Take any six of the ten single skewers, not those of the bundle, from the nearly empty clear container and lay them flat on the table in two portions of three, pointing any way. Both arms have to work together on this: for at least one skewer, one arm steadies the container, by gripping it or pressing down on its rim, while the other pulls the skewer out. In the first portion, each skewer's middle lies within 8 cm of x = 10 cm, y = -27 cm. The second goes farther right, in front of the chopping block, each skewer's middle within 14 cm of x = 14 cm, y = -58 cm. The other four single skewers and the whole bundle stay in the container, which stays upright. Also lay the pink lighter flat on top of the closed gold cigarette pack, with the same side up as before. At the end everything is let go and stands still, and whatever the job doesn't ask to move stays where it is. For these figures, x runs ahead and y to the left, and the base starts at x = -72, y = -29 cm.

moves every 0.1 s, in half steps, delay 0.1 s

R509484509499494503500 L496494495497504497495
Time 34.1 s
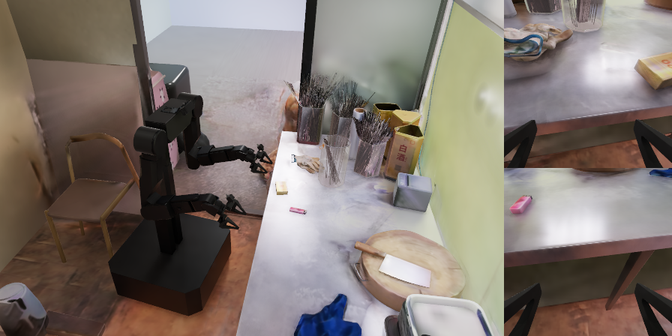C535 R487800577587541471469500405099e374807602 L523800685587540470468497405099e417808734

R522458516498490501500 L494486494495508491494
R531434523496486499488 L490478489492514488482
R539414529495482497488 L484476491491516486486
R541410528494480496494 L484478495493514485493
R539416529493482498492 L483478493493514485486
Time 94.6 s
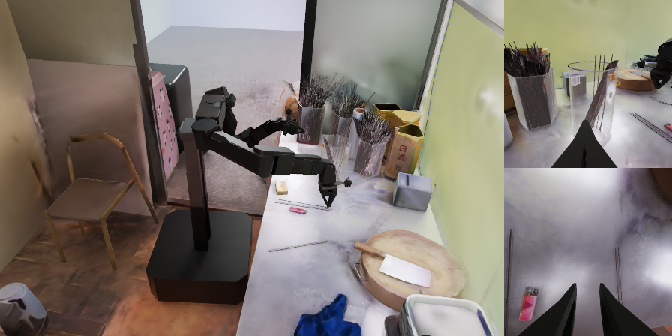C535 R583775577510596474503473404024e508702569 L570747695576493435435500424000e483800758

R504456574511496481500 L523442455502504500500
R507444590514502473500 L541444444506504506500
R504438608517496475500 L556442431
R506444598513494479500 L560466436500502500500
R505454586511496481500 L563512442503502510500
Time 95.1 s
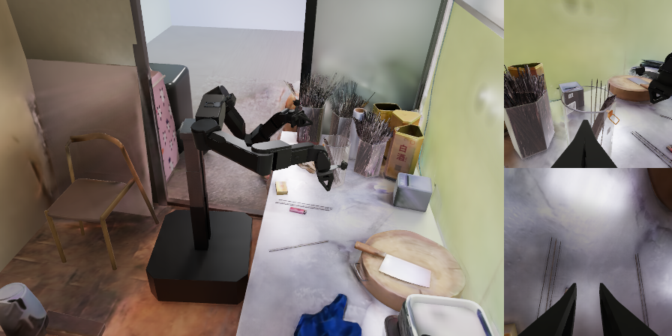C535 R585765593527594481496481402024e507699568 L578731685575494434434502425000e502793749

R504470568507494488500 L542516458502502508500
R504466576507492488500 L542500460
R507460578509496483500 L545500455502502502500
R507452594511494479500 L557504443504504506500
R502466574507492488500 L538502460
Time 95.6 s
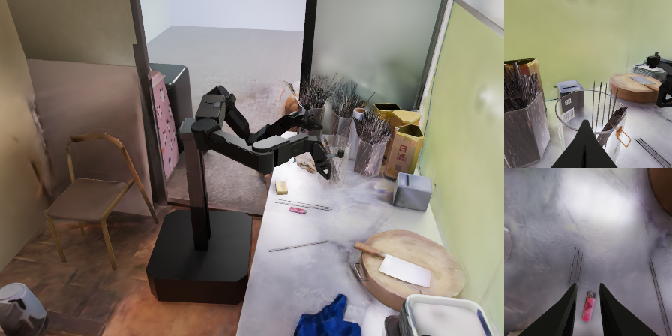C535 R586758605540590486492488401024e508699569 L590733675575498434434500425000e509788742

R500468572507492490500 L523510475
R502462572507498484500 L513518481
R505452592509496479500 L513524477e508494504
R499470578507490490500 L507518480e508492506
R498472572507492490500 L503516486
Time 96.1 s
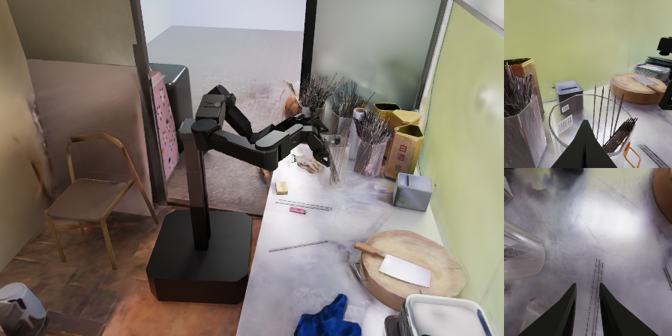C535 R588749619552585490490494401024e511698573 L595734670575499433433500425000e513786740

R502466568509498483500 L504512498
R501456590509496481500e532514534 L504518500
R496476576506492492500 L504518500
R498480572507492490500 L504520498
R498474564509498487500 L502522498
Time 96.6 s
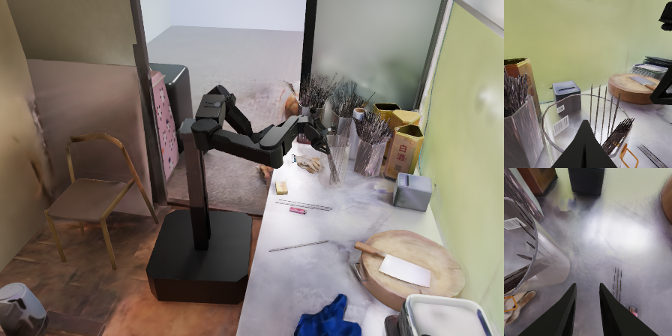C535 R589740631563577493489501401024e516699578 L595735669574498433433500426000e513785740

R498470576507494486500 L502522498
R496474574505492488500 L500524498e499500514
R497488548504494494500 L502522500e499500514
R498488536504496494500 L500524500
R498486534504498494500 L502520498
